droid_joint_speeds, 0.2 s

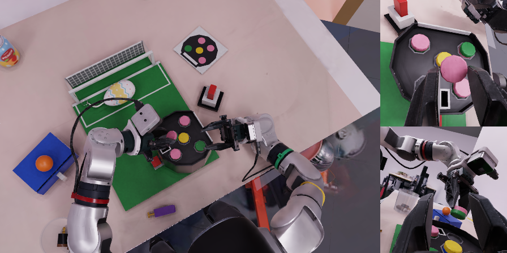R joints -26 -43 30 26 77 -53 85, 262 -112 168, 13 89 44, 87 -32 38, 36. L joints -88 36 -57 28 -52 43 -67, 317 -40 153, -16 -79 -59, -96 -1 28, 26. Camera 93 36 915, 27 -17 -95, -52 -85 0

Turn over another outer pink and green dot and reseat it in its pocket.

[-0.01, 0.01, 0.03, 0.01, 0.04, -0.02, 0.02, 0.56, -0.33, -0.17, -0.32, 0.06, 0.37, 0.04, -0.01, 1.00]
